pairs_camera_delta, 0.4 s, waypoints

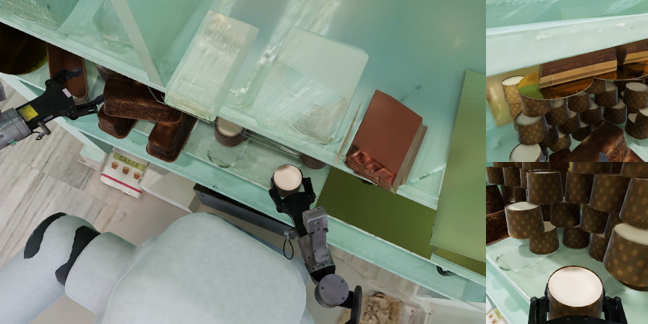R 102 43 912, -30 -86 41, 95 -29 8, 57. L -317 -153 810, 72 -55 42, 65 75 -15, 71. Camera 929, 0 -26 -97

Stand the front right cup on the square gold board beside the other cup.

R: position x=+1 y=+4 z=-14 rotation rx=+0.0 ry=-0.1 rz=+0.1 grip=-7
